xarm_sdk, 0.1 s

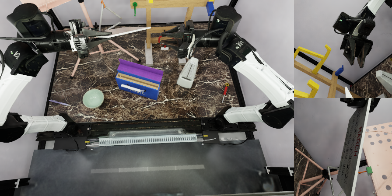R 210 -74 445, 11 99 -5, 38 0 92, 26. L 165 99 512, 11 -99 -2, -63 -6 -78, 5. Camera -189 -3 878, 38 -1 -92, -4 -100 -1
right.set_servo_cartesian([210.3, -74.2, 444.7, 93.0, -22.2, 172.5])
right.set_gripper_position(228)
left.set_servo_cartesian([165.3, 99.3, 511.8, -91.6, -38.8, -172.5])
left.set_gripper_position(48)

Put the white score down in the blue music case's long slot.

right.set_servo_cartesian([213.9, -62.7, 457.0, 94.0, -26.7, 171.1])
right.set_gripper_position(235)
left.set_servo_cartesian([161.0, 90.6, 505.6, -91.4, -33.4, -175.1])
left.set_gripper_position(0)
